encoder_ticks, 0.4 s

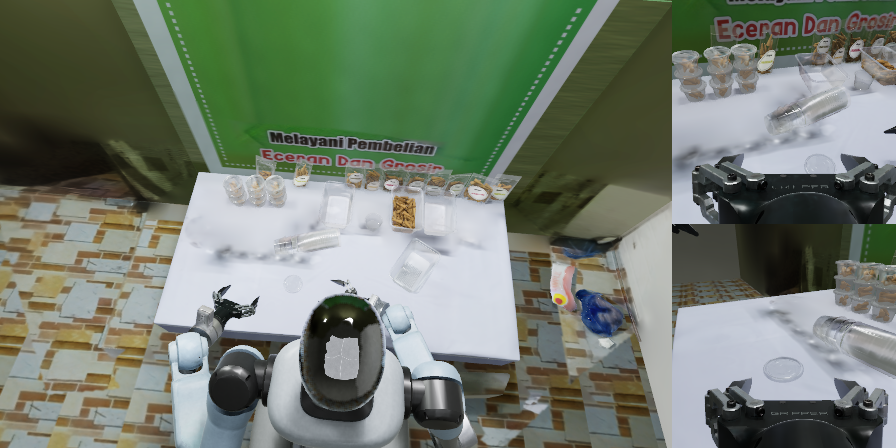R joints -69 72 9 96 -2 -4 -43, 369 64 83, 37 86 -36, 92 -40 -1, 90. L joints 108 -79 -71 -135 -17 33 42, 299 318 229, 78 -25 -57, -28 -96 4, 104. Camera -90 11 1477, 47 2 -88, 8 -100 2
1267,2866,2153,3143,2029,2003,1563,90,3276,1153,1236,511,1859,2429,2530,104

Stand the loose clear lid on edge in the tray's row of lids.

1317,2871,2107,3074,2038,2042,1564,90,3276,1153,1236,511,1859,2429,2530,104
